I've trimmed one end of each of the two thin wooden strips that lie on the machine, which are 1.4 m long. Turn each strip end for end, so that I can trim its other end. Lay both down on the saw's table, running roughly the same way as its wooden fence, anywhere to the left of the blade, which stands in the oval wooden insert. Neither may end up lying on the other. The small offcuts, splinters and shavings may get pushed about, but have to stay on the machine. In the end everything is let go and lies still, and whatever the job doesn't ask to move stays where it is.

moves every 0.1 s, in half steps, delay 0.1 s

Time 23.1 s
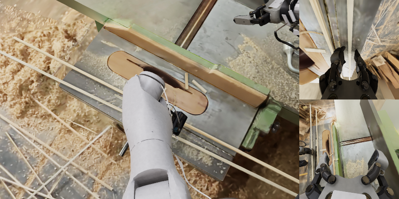C570 R567672384435553554565504576121e650690312 L497736316497600501456500410027e505634248

L502508501
L502508501
L502508501
L502510499
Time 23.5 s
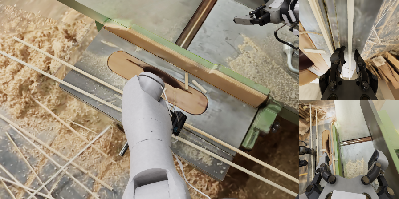C570 R567672384435553554565504576121e650690312 L497737316497600501456500410027e505634248

L500500500
hold
hold
hold
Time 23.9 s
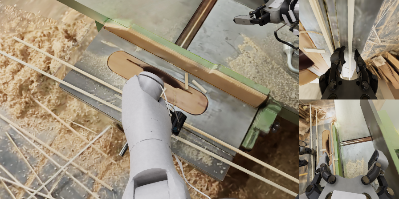C570 R567672384435553554565504576121e650690312 L497737316497600501456500410027e505634248

L502500501
L502498501
L500498500502500501473
L500500500502500501473
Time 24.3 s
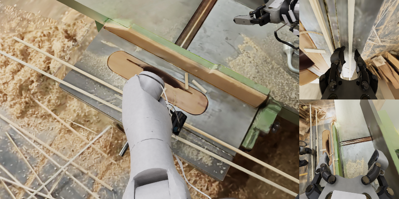C570 R567672384435553554565504576121e650690312 L497737316497600501455500410021e505634248

L502498501500500500485
L502498501501500498492
L500498500501500498492
L500500500500500500492
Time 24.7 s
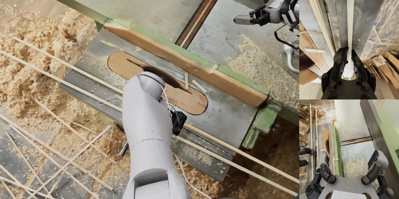C570 R567672384435553554565504576121e650690312 L497737316497600502455500411009e505634248

L500480500
L500458500
L499466502
L499486502
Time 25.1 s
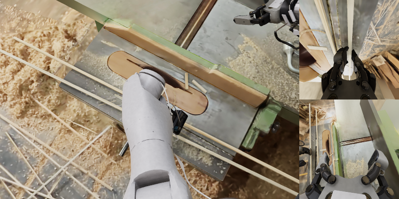C570 R567672384435553554565504576121e650690312 L497733316497600502455500411009e505632247

hold
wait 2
L475486493501496496492
L451472483504492495492
L432464482507488498492
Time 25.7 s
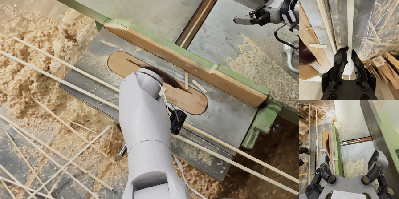C570 R567672384435553554565504576121e650690312 L493730315499600503458502409009e503629245

L433466480507486498492
L435468481505486497492
L452476488504490499492
L453478488506490500492
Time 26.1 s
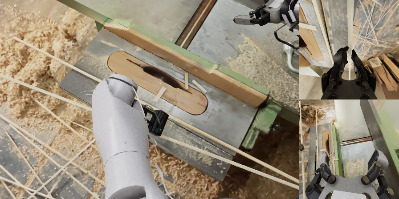C570 R567672384435553554565504576121e650690312 L482724312500600506465506407009e497624240

L444474483507486498492
L430468481509482498492
L452478488506488500492e493484483
L454480486506488500492e494484484
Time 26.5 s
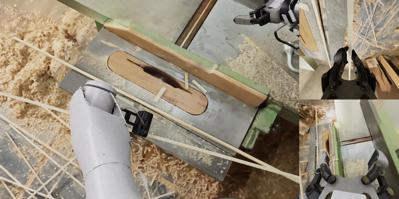C570 R567672384435553554565504576121e650690312 L471718309500599512475511404009e492620234

L444476483508484500492
L429470481510480501492
L452478488506486500492
L453478488506484500492
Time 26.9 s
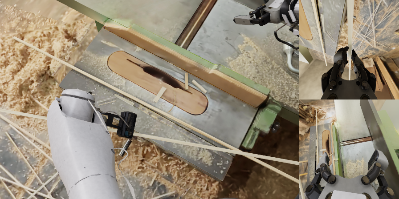C570 R567672384435553554565504576121e650690312 L460714306498599516485516402009e489617230

L444472485511480499492
L429466481513476500492
L458480487508484500492
L458474487509480498492
